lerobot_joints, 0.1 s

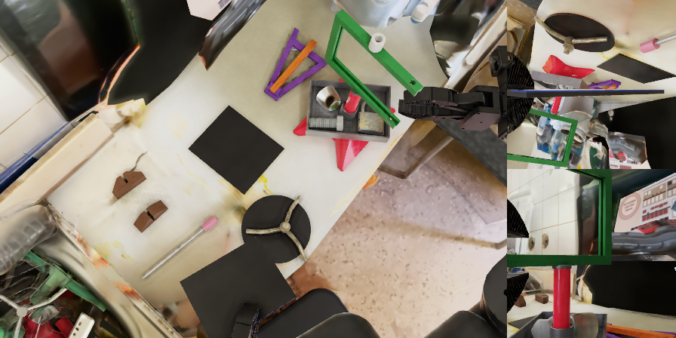R joints -70 -85 124 -65 -128 37 88, 325 -463 167, 64 77 1, 1 0 -100, 32. L joints 58 30 -16 -142 97 16 2, 184 -15 152, 62 -75 -22, 30 -3 95, 4. Camera 146 6 1040, 25 -18 -95, -57 -82 0
{"right_j1.pos": -69.8, "right_j2.pos": -85.2, "right_j3.pos": 124.4, "right_j4.pos": -64.9, "right_j5.pos": -128.3, "right_j6.pos": 37.3, "right_j7.pos": 87.6, "right_grip.pos": 31, "left_j1.pos": 57.5, "left_j2.pos": 30.0, "left_j3.pos": -16.3, "left_j4.pos": -142.3, "left_j5.pos": 97.0, "left_j6.pos": 15.6, "left_j7.pos": 1.7, "left_grip.pos": 4}

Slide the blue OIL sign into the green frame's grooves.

{"right_j1.pos": -69.8, "right_j2.pos": -85.2, "right_j3.pos": 124.4, "right_j4.pos": -64.9, "right_j5.pos": -128.3, "right_j6.pos": 37.3, "right_j7.pos": 87.6, "right_grip.pos": 34, "left_j1.pos": 55.1, "left_j2.pos": 29.6, "left_j3.pos": -16.5, "left_j4.pos": -141.6, "left_j5.pos": 99.4, "left_j6.pos": 16.0, "left_j7.pos": 3.8, "left_grip.pos": 0}
